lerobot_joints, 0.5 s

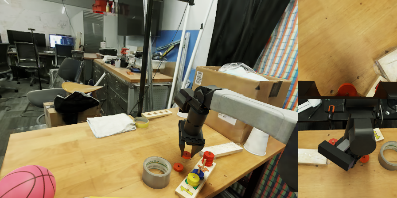R joints 2 130 131 -73 13 35, 477 2 41, 31 -21 -93, -58 -81 -1, 31. Camera 139 409 409, 80 -51 -32, -51 -85 10
{"j1.pos": 1.7, "j2.pos": 130.4, "j3.pos": 131.4, "j4.pos": -72.9, "j5.pos": 12.5, "j6.pos": 35.2, "grip.pos": 42}

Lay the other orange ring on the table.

{"j1.pos": 1.0, "j2.pos": 132.9, "j3.pos": 130.9, "j4.pos": -71.4, "j5.pos": 12.0, "j6.pos": 33.5, "grip.pos": 28}
